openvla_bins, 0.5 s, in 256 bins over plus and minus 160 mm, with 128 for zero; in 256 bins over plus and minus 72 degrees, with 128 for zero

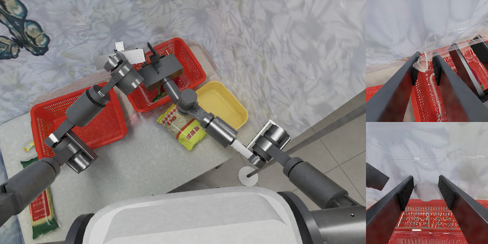R -160 -300 993, -53 -79 30, 85 -49 19, 44. L -231 -262 966, -12 -31 94, 98 -19 6, 20. Camera 997, 0 -36 -93

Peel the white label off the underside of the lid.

127 128 127 128 128 128 97 128 128 128 128 128 128 0
